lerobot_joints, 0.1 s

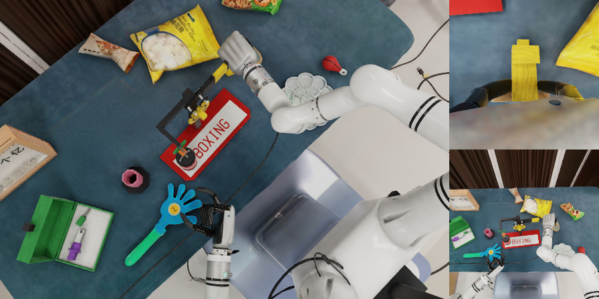R joints 74 -109 18 -52 0 64 -84, 557 -193 54, 12 -24 -96, 99 3 11, 31, tips 1 99 120, -13 127 147, -18 69 92, -34 75 80, -51 77 69. L joints -27 -101 15 -69 103 81 123, 340 186 103, 95 27 -16, 24 -96 -18, 70, tips 1 85 132, 16 145 147, 20 69 88, 37 74 78, 53 77 69. Camera 256 158 1052, 13 -14 -98, -69 -73 1
{"right_j1.pos": 73.5, "right_j2.pos": -109.4, "right_j3.pos": 17.6, "right_j4.pos": -52.1, "right_j5.pos": 0.3, "right_j6.pos": 64.3, "right_j7.pos": -83.8, "right_grip.pos": 30, "right_thumb_x.pos": 1.1, "right_thumb_y.pos": 99.1, "right_thumb_z.pos": 120.1, "right_index_x.pos": -12.7, "right_index_y.pos": 127.2, "right_index_z.pos": 147.0, "right_middle_x.pos": -17.9, "right_middle_y.pos": 69.4, "right_middle_z.pos": 92.4, "right_ring_x.pos": -34.3, "right_ring_y.pos": 74.7, "right_ring_z.pos": 80.4, "right_little_x.pos": -50.5, "right_little_y.pos": 76.9, "right_little_z.pos": 69.1, "left_j1.pos": -26.9, "left_j2.pos": -101.5, "left_j3.pos": 14.8, "left_j4.pos": -68.6, "left_j5.pos": 103.1, "left_j6.pos": 81.0, "left_j7.pos": 122.7, "left_grip.pos": 67, "left_thumb_x.pos": 1.2, "left_thumb_y.pos": 84.5, "left_thumb_z.pos": 131.9, "left_index_x.pos": 15.7, "left_index_y.pos": 145.4, "left_index_z.pos": 147.0, "left_middle_x.pos": 20.5, "left_middle_y.pos": 68.7, "left_middle_z.pos": 87.6, "left_ring_x.pos": 37.1, "left_ring_y.pos": 74.0, "left_ring_z.pos": 77.9, "left_little_x.pos": 53.1, "left_little_y.pos": 77.5, "left_little_z.pos": 69.2}

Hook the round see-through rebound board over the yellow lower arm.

{"right_j1.pos": 74.0, "right_j2.pos": -106.0, "right_j3.pos": 18.4, "right_j4.pos": -57.4, "right_j5.pos": 1.7, "right_j6.pos": 66.6, "right_j7.pos": -85.3, "right_grip.pos": 0, "right_thumb_x.pos": 1.1, "right_thumb_y.pos": 99.1, "right_thumb_z.pos": 120.1, "right_index_x.pos": -12.7, "right_index_y.pos": 127.2, "right_index_z.pos": 147.0, "right_middle_x.pos": -17.9, "right_middle_y.pos": 69.4, "right_middle_z.pos": 92.3, "right_ring_x.pos": -34.3, "right_ring_y.pos": 74.7, "right_ring_z.pos": 80.4, "right_little_x.pos": -50.5, "right_little_y.pos": 76.9, "right_little_z.pos": 69.1, "left_j1.pos": -26.9, "left_j2.pos": -101.5, "left_j3.pos": 14.8, "left_j4.pos": -68.6, "left_j5.pos": 103.1, "left_j6.pos": 81.0, "left_j7.pos": 122.7, "left_grip.pos": 74, "left_thumb_x.pos": 1.1, "left_thumb_y.pos": 85.2, "left_thumb_z.pos": 131.4, "left_index_x.pos": 15.7, "left_index_y.pos": 145.3, "left_index_z.pos": 147.0, "left_middle_x.pos": 20.5, "left_middle_y.pos": 68.7, "left_middle_z.pos": 87.6, "left_ring_x.pos": 37.1, "left_ring_y.pos": 74.0, "left_ring_z.pos": 77.9, "left_little_x.pos": 53.1, "left_little_y.pos": 77.5, "left_little_z.pos": 69.2}
